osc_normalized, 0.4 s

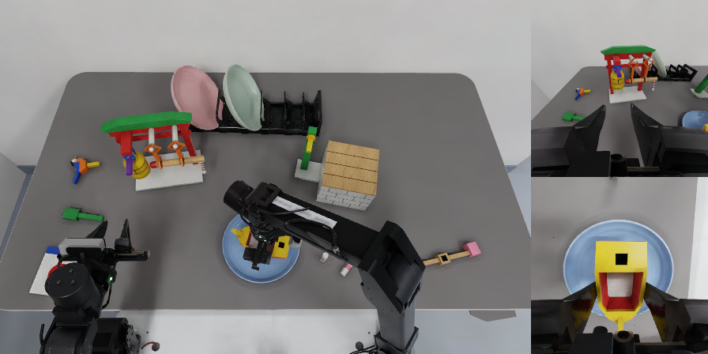R 235 -10 52, 0 0 -100, -97 25 1, 66. L 229 301 190, 94 1 -34, 1 -100 0, 40. Camera -3 -9 880, 45 -1 -89, 0 -100 1

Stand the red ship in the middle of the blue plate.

[0.003, 0.005, -0.079, -0.003, -0.013, 0.013, 0.40, 0.000, 0.000, 0.000, 0.000, 0.000, 0.000, 0.08]
